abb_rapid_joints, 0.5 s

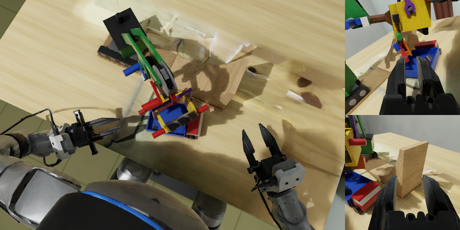R joints -26 -71 87 -1 55 -60 -1, 259 -124 142, 70 71 -2, 71 -70 3, 34. L joints 8 68 -57 28 -7 -90 19, 150 158 107, 65 -76 10, -70 -64 -31, 14. Camera 107 -5 712, 19 9 -98, 43 -90 0
T_ROB_R: MoveAbsJ [-26.5,-70.6,87.3,-0.9,54.8,-59.8,-0.7], vmax, fine, tool0;
T_ROB_R: g_MoveTo 33.8;
T_ROB_L: MoveAbsJ [8.4,68.4,-57.4,28.2,-6.5,-90.1,19.0], vmax, fine, tool0;
T_ROB_L: g_MoveTo 14.0;

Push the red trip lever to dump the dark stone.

Stop;
